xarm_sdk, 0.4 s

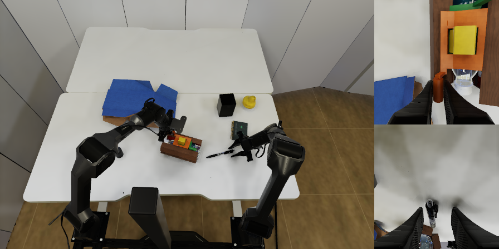R 344 -277 20, -5 62 -78, -93 -31 -18, 33. L 387 19 114, 21 -23 -95, -93 25 -26, 12. Camera -144 -48 997, 54 0 -84, 4 -100 3
right.set_servo_cartesian([344.5, -276.6, 19.5, -167.0, 36.7, -63.9])
right.set_gripper_position(281)
left.set_servo_cartesian([386.5, 18.7, 114.4, -164.4, -9.4, -107.8])
left.set_gripper_position(102)

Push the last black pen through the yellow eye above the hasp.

right.set_servo_cartesian([351.6, -276.4, 8.1, -166.0, 34.7, -64.4])
right.set_gripper_position(247)
left.set_gripper_position(0)
